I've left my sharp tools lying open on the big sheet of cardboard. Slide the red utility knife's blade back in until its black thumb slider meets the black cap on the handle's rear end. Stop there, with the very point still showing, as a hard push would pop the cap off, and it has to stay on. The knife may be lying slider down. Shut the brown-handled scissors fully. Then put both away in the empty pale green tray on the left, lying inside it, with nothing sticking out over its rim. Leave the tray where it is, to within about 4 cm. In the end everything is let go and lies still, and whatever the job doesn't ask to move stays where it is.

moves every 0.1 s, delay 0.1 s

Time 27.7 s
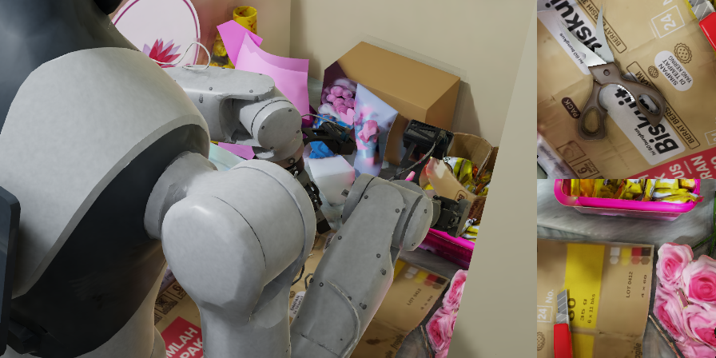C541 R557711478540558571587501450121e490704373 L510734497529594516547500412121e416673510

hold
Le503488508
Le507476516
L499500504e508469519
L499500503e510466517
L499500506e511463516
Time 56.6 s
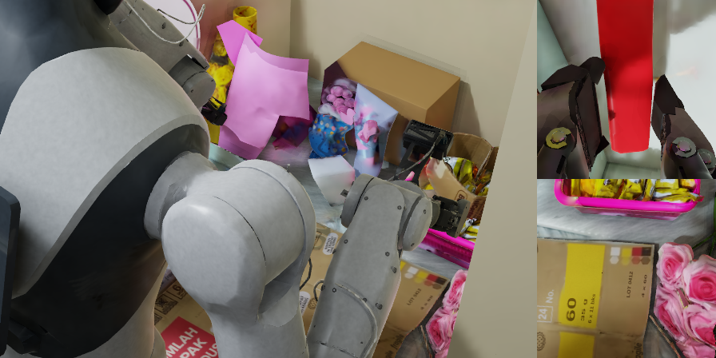C541 R557711478540558571587501450120e499702367 L444763558484597516568523430027e415634526

L501513500
L501511500
L501508499
L501506499
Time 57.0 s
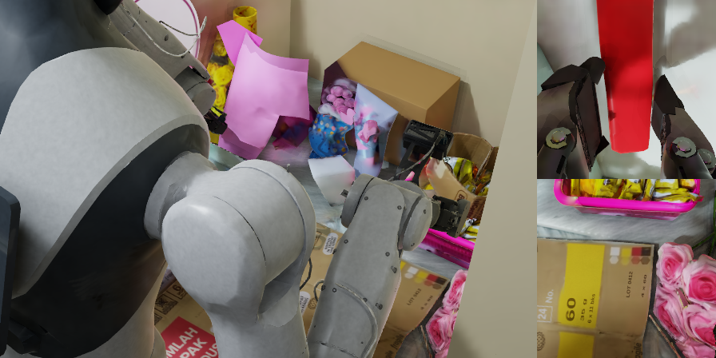C541 R557711478540558571587501450120e499702367 L444768557484597516568523430027e417639525

L501506500
L501507500
L501507500
L501506500
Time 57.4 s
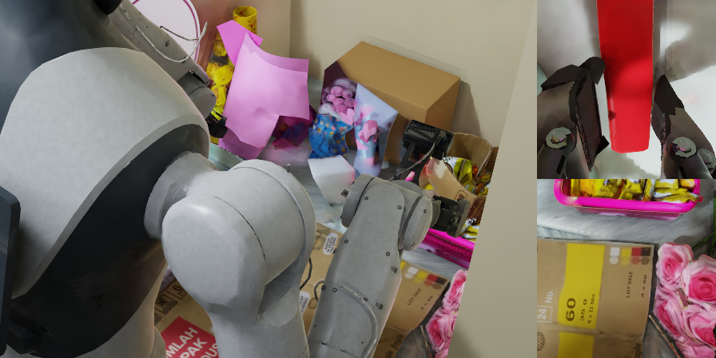C541 R557711478540558571587501450120e499702367 L444770557484597516568523430027e417641525

L502503500
hold
hold
hold
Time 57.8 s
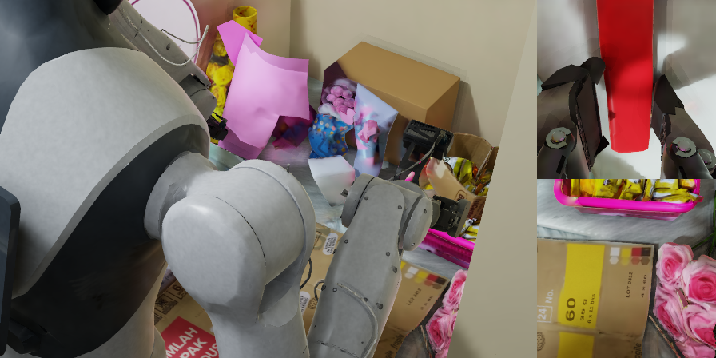C541 R557711478540558571587501450120e499702367 L444771558484597516568523430027e417642524

hold
L500500499500500500516
L500500499500500500516
L500500500500500500513
hold
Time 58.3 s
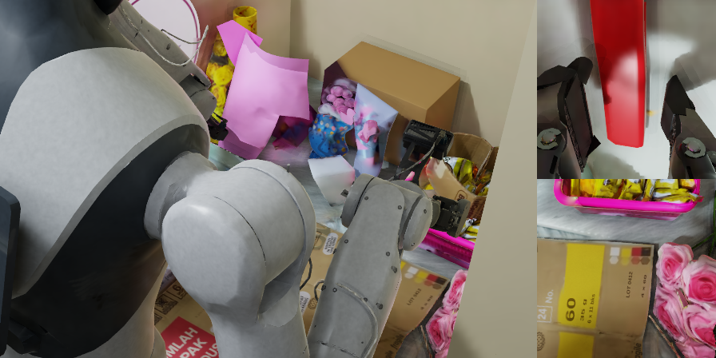C541 R557711478540558571587501450120e499702367 L444771557484597516568522430040e417642524

hold
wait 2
L501492499
L503484497
L502465500
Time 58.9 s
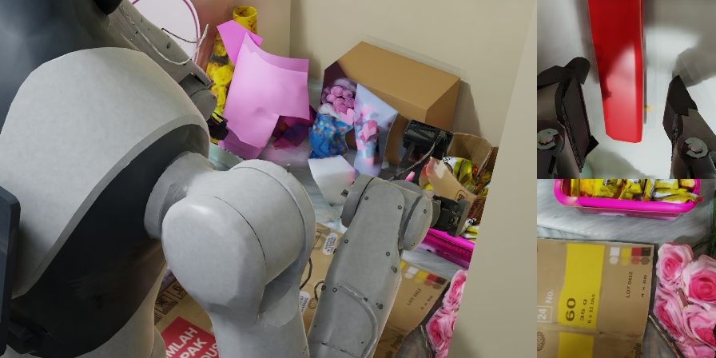C541 R557711478540558571587501450120e499702367 L445770557484597516568523430042e417640525

L499451503
L503454497
L507464486500499499500
L512482473498498499500
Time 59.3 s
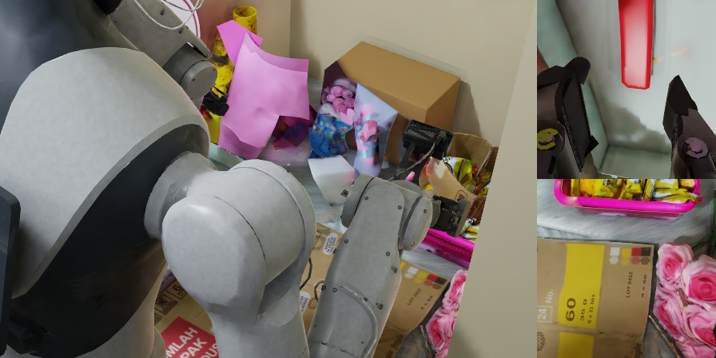C541 R557711478540558571587501450120e499702367 L446754555484597517568523431042e414627527

L515494470499498498500
L515501467498499498500
L515501466498499499500
L516501466499498499500
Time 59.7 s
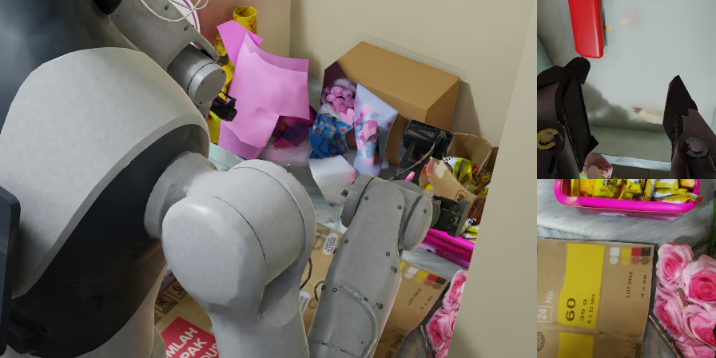C541 R557711478540558571587501450120e499702367 L452751544486598514571520433042e415623526

L516503465498499498500
L516503465498499498500
L515503465498498499500
L516503464498498499500
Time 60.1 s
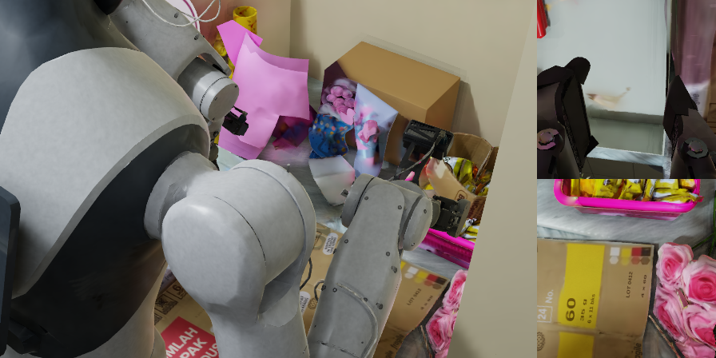C541 R557711478540558571587501450120e499702367 L458751531488598513574518435042e419625525

L515503465498499499500
L515504464498499499500
L515504465498498499500
L515507465498498498500e519504489
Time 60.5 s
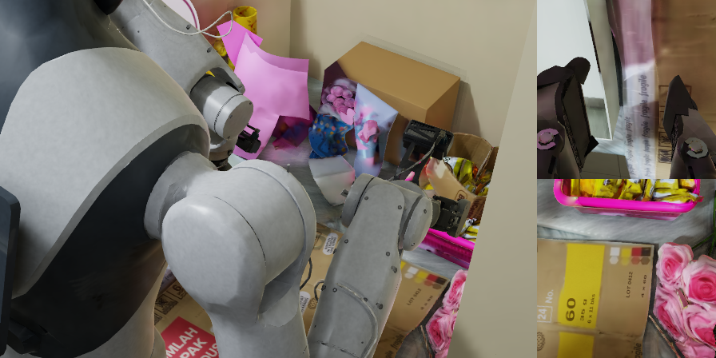C541 R557711478540558571587501450120e499702367 L465752518489599511576516437042e423628523

L515509465498498498500e522504486
L513509469499499499500
L514511470498498499492
L515512468498498499492
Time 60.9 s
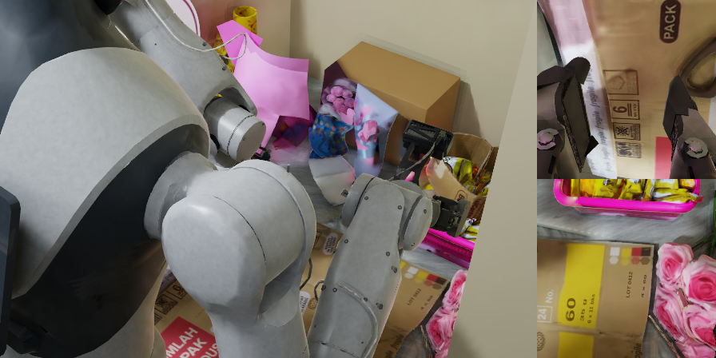C541 R557711478540558571587501450120e499702367 L472755505491599508579512439041e430631519

L514511470498498498495e520507483
L508507479e519498485
L505505489501500500495
L507505489501499500495
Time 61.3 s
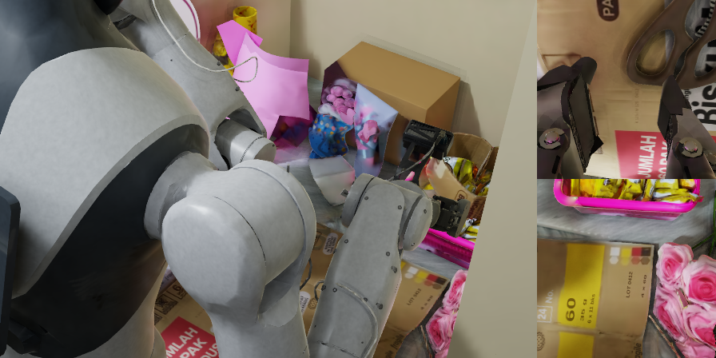C541 R557711478540558571587501450120e499702367 L477759494493600505580509441034e436634514

L507506485499499499500
L506505487e512498488
L504504491499499500500e513495487
L503502496
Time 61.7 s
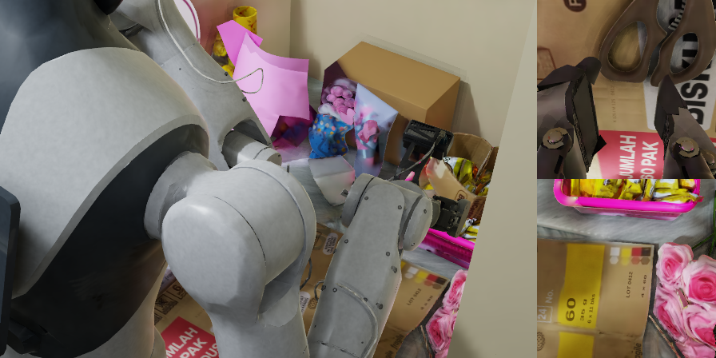C541 R557711478540558571587501450120e499702367 L479761488494600504581507442031e439635511

L503502497
L503502495500499499500
L503502494
L502502494e507498492
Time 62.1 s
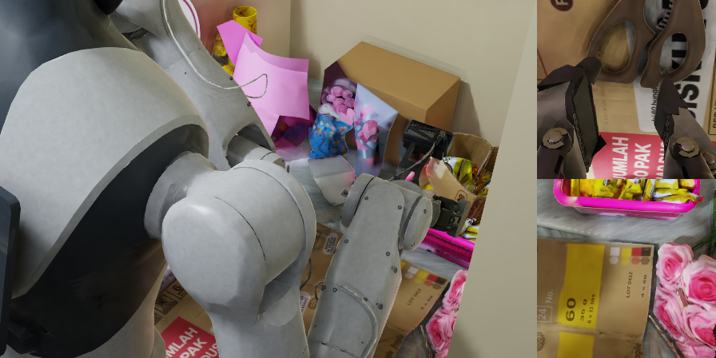C541 R557711478540558571587501450120e499702367 L481762487494600505582507443031e442635508

L502502495e507497492
hold
L501500503
hold
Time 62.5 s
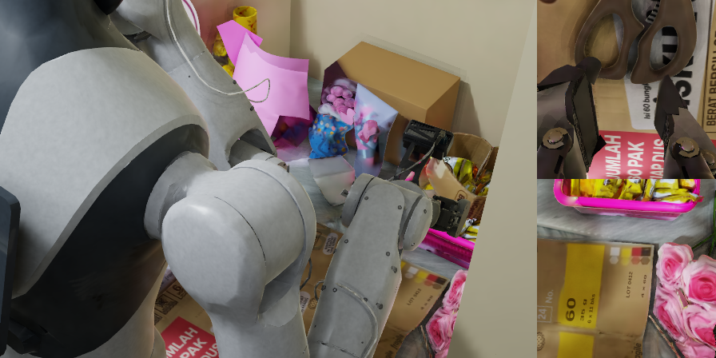C541 R557711478540558571587501450120e499702367 L481763485494600504582507443031e443635507

hold
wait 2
L502508501500504500500
L503514501500507500500
L501516500500507500500
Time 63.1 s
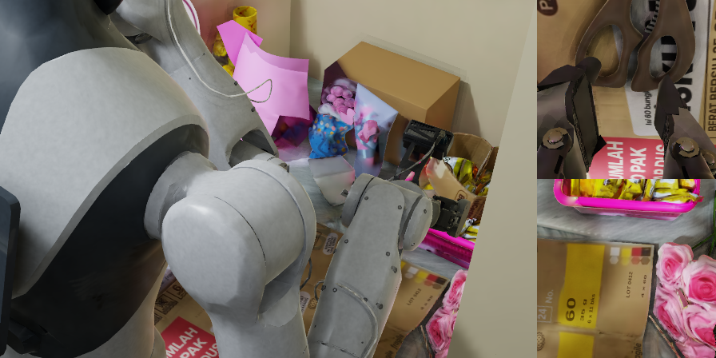C541 R557711478540558571587501450120e499702367 L482764486495600505580507440031e444636506

L500513499500504500500
L500511499
L499510498
L499509499
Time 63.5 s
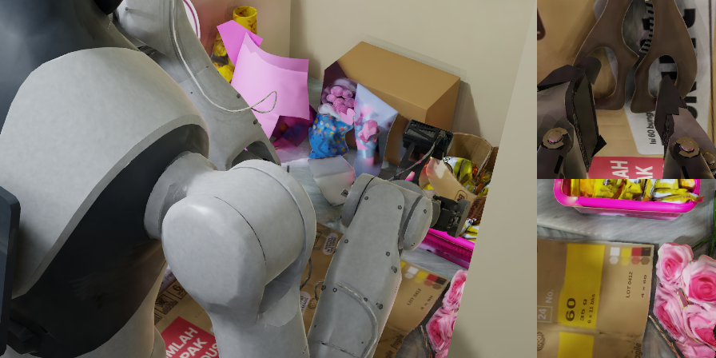C541 R557711478540558571587501450120e499702367 L483769486495600505577507436031e445639504

L499506498
L499506498e496509502
L499507498e496511502
L498508498
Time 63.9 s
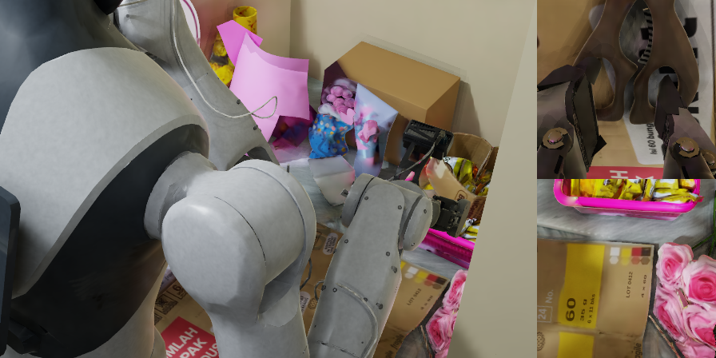C541 R557711478540558571587501450120e499702367 L483771486495600506576507436031e445642503

L499504499
L499502499
hold
L499501499
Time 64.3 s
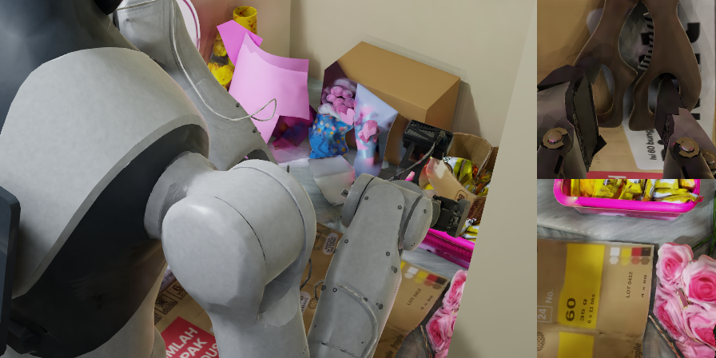C541 R557711478540558571587501450120e499702367 L483773486495600505577507436031e444644503

L498501498
L498501498
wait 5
L500500500500501501492
L500501500501501502492
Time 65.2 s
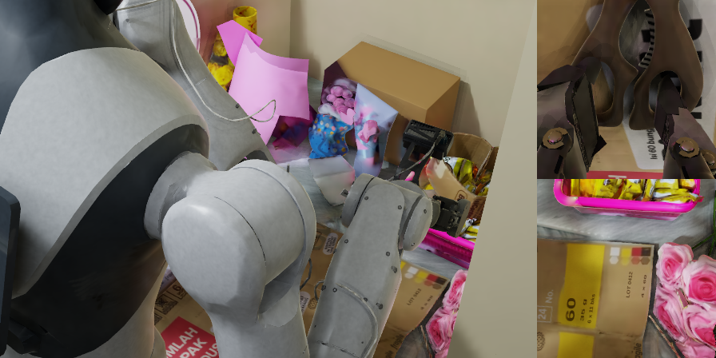C541 R557711478540558571587501450120e499702367 L483773486495600505577507436029e444644503

L501501501501500501483
L500501500501500501486
L500501500500500500488
L500500500500500500488
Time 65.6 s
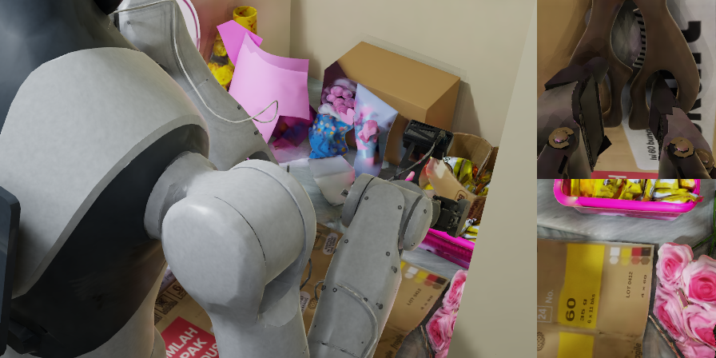C541 R557711478540558571587501450120e499702367 L483773486494600506576508436023e445644503

L500500500500500500488
L500496500
L500492500
L501472501
L502455502
L504467503
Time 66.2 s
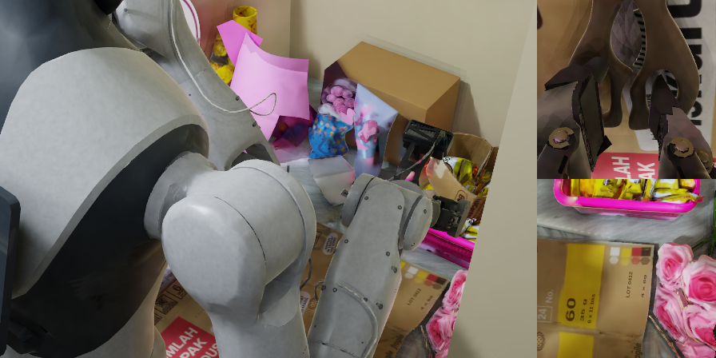C541 R557711478540558571587501450120e499702367 L482766485493600505576508436023e444640504

L504488503
L500498501
L500499501
L501499502
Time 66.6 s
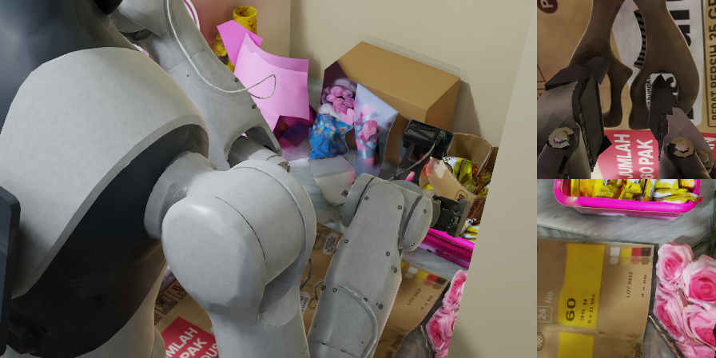C541 R557711478540558571587501450120e499702367 L482761485494600505576508436023e444634506

L501499502
L501499502
hold
hold
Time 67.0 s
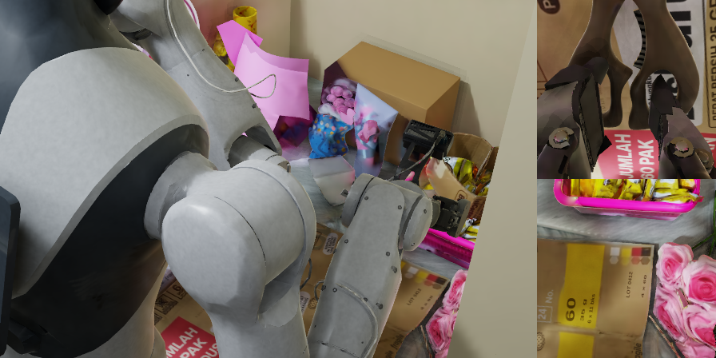C541 R557711478540558571587501450120e499702367 L483761486494600506576508436023e443633507

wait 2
L495481507
L489462513
L484470523
L480487527500499500490e488476510
L478496526e490483507
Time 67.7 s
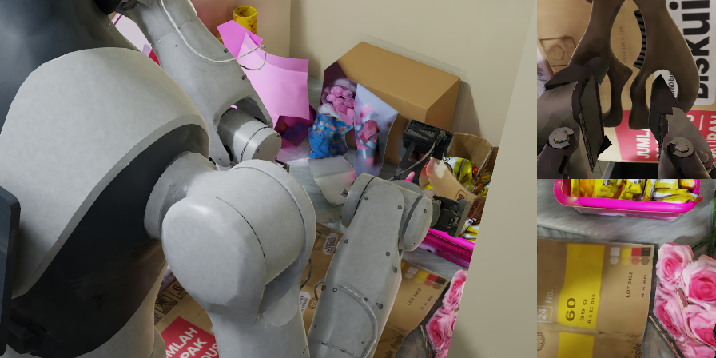C541 R557711478540558571587501450120e499702367 L478751492494600506576508436023e439624511

L478497528501498501490
L477499529
L475500529500498500490
L484500518
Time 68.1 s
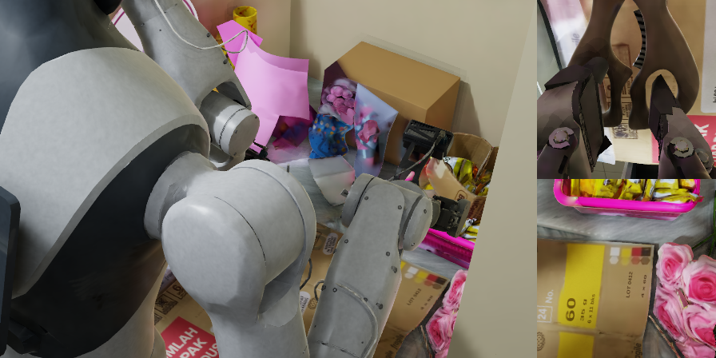C541 R557711478540558571587501450120e499702367 L469750503494600506577509437023e434619515

L484500518
L481500522499499500490
L475500530500497501490
L485500518
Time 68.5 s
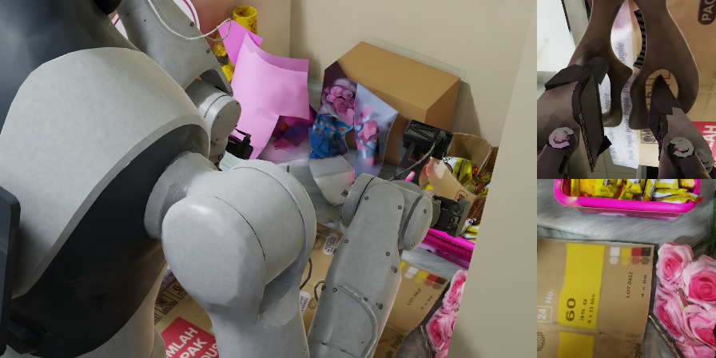C541 R557711478540558571587501450120e499702367 L461750512493600506578509439023e429617518

L485500517
L481500522499499499490
L474500530500497500490
L484500518
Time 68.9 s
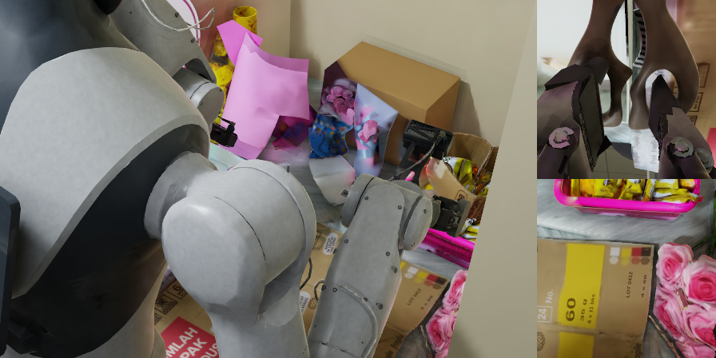C541 R557711478540558571587501450120e499702367 L454750520494600505579508440023e423615521

L485504517
L482508522500499500490
L480508523
L488520511
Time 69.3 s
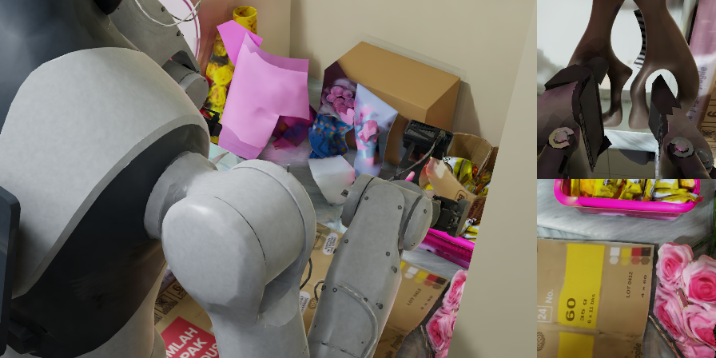C541 R557711478540558571587501450120e499702367 L447751529493600506580509441023e420616523

L494530505
L494527501
L497522499
L500521499
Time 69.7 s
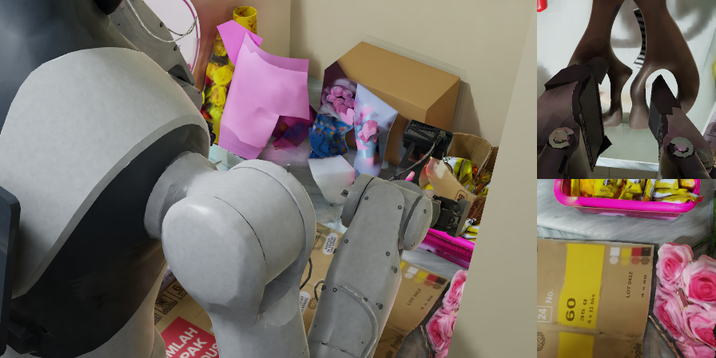C541 R557711478540558571587501450120e499702367 L445760531493600506581509442023e420623524

L499521498
L500517498
L500514498
L501511498
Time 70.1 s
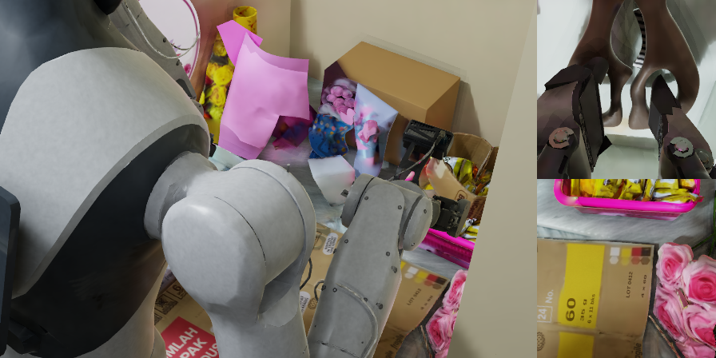C541 R557711478540558571587501450120e499702367 L445767531493600506581509442023e421629524

L500507498
L500506498
L500507499
L500508499
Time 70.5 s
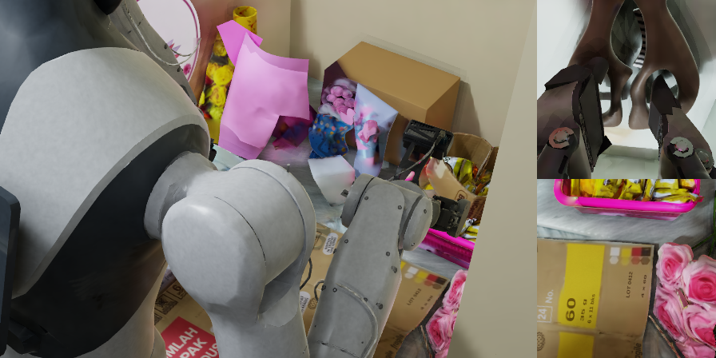C541 R557711478540558571587501450120e499702367 L445770531493600506581509442023e422632524

L500508498
L500507498
L501504498
L501502498
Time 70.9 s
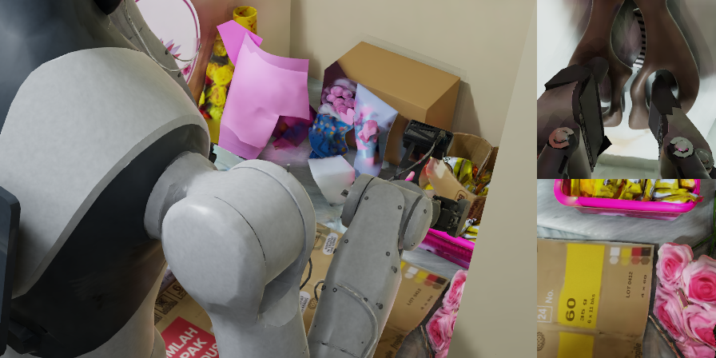C541 R557711478540558571587501450120e499702367 L445773531493600506581509442023e422634523

L500501498
hold
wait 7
L500500500500500500514
L500500500500500500506
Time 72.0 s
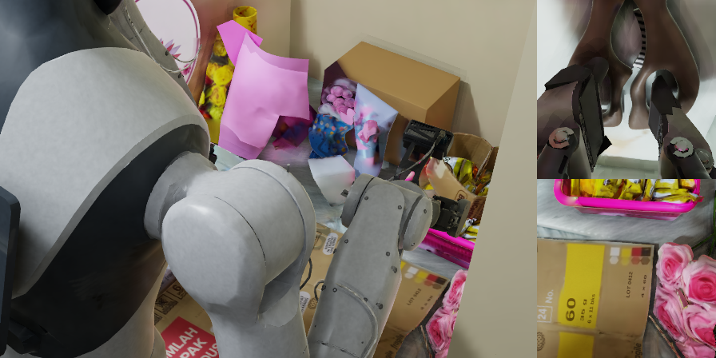C541 R557711478540558571587501450120e499702367 L445773531493600506581509442024e422634523

hold
hold
hold
hold
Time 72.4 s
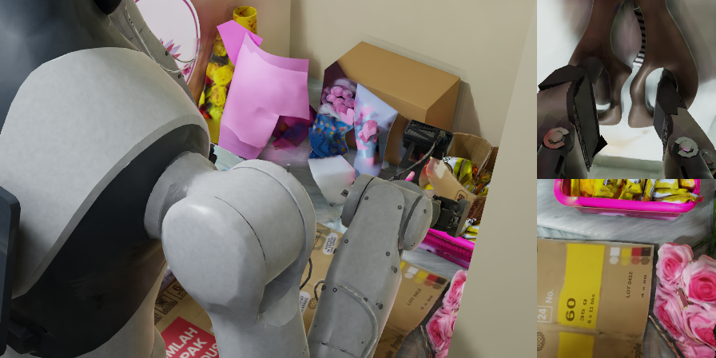C541 R557711478540558571587501450120e499702367 L445773531493600506581509442029e422634523

hold
L501492500
L501484499
L503464500
L504449500
L508446506503500497505
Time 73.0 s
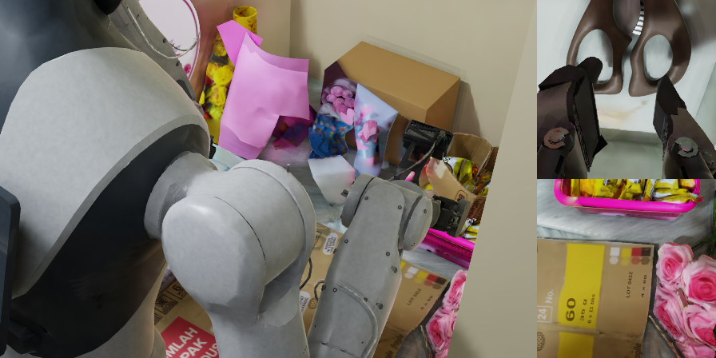C541 R557711478540558571587501450120e499702367 L445764530492600505581509441029e421626524

L510452510505500496505
L511463514509501493520
L513472518514502490518
L511477518515503490528
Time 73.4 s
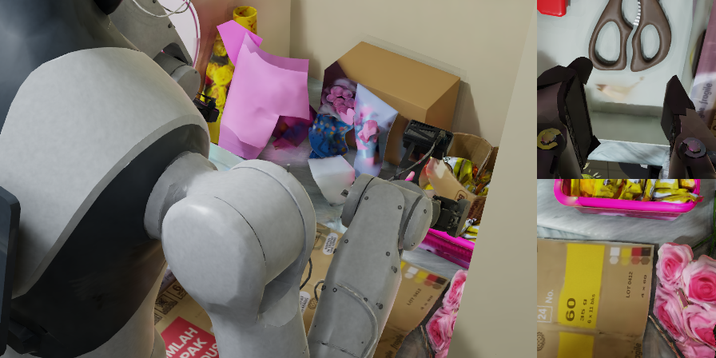C541 R557711478540558571587501450120e499702367 L449747535501599516581509442044e416611524

L511477518515503490519
L512477520515502489528
L511478520514502490519
L510478520514503490528
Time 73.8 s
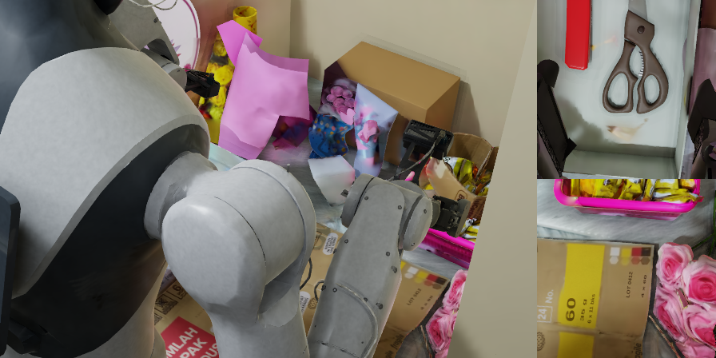C541 R557711478540558571587501450120e499702367 L454737543516591538580510441077e412606524

L511478520515503490519
L505488512509501494511
L500497503e495502502
hold
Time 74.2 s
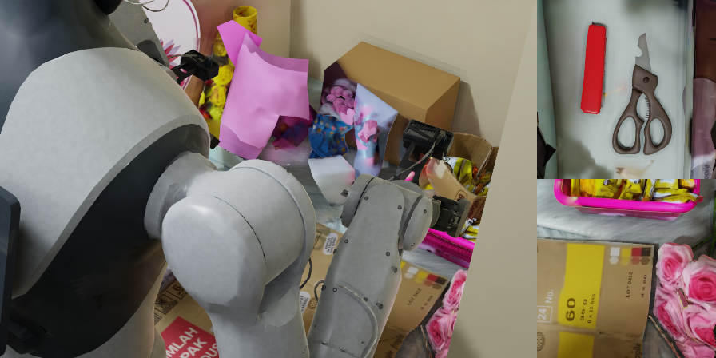C541 R557711478540558571587501450120e499702367 L458730549527582551579511440100e409605524

hold
hold
hold
hold
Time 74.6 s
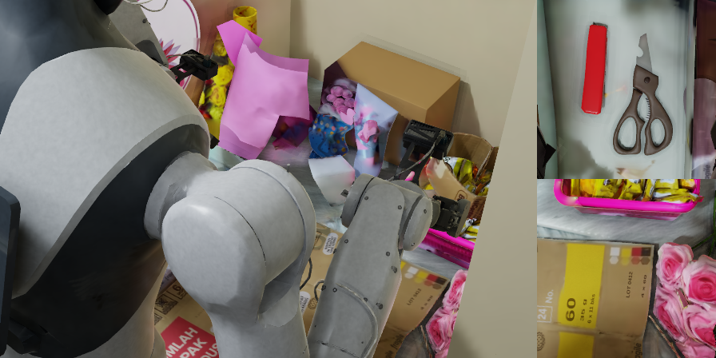C541 R557711478540558571587501450120e499702367 L458730550527582551579511440100e408606525

hold
hold
hold
hold
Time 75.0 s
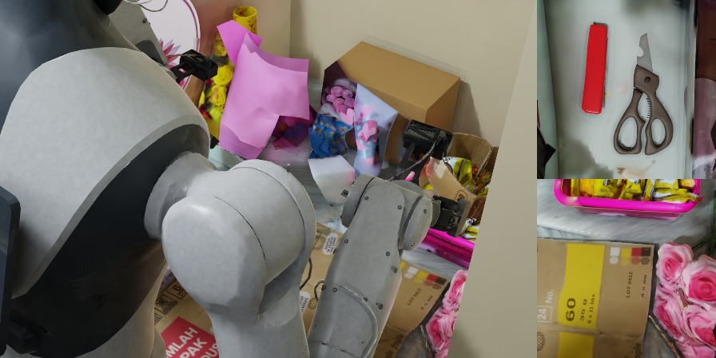C541 R557711478540558571587501450120e499702367 L458731550527582551579512440100e408606525

hold
hold
hold
hold
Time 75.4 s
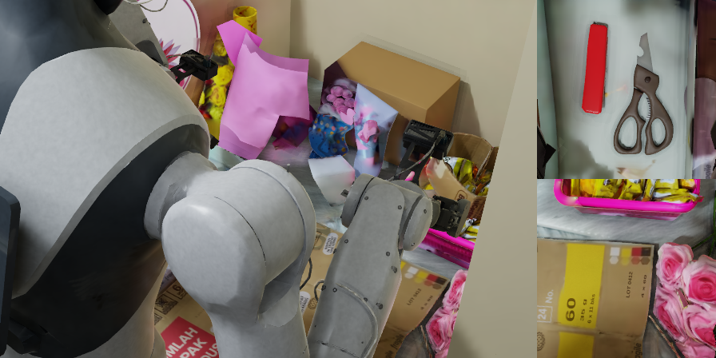C541 R557711478540558571587501450120e499702367 L458731549527582551579512440100e408606525

hold
hold
hold
hold
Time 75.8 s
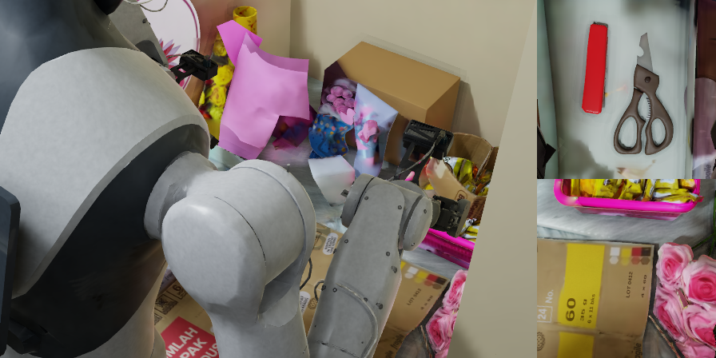C541 R557711478540558571587501450120e499702367 L458731549527582551579512440100e408606525

done
